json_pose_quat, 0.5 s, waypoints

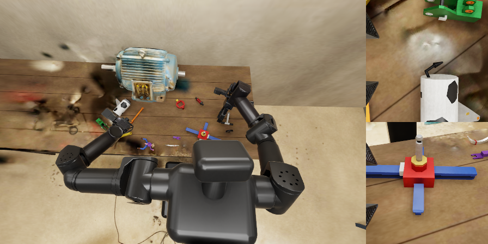R 407 -138 116, -58 29 -76, 75 -19 -64, 50. L 329 546 76, 24 32 -91, 83 -55 3, 55. Camera 50 92 1179, 29 2 -96, 8 -100 0
{"right": {"position": [0.407, -0.138, 0.116], "rotation": [0.306, -0.755, -0.559, 0.155], "gripper": 0.050}, "left": {"position": [0.329, 0.546, 0.076], "rotation": [0.086, -0.861, -0.465, -0.189], "gripper": 0.055}}

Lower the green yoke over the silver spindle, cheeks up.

{"left": {"position": [0.318, 0.702, 0.081], "rotation": [0.174, -0.838, -0.392, -0.337], "gripper": 0.056}}
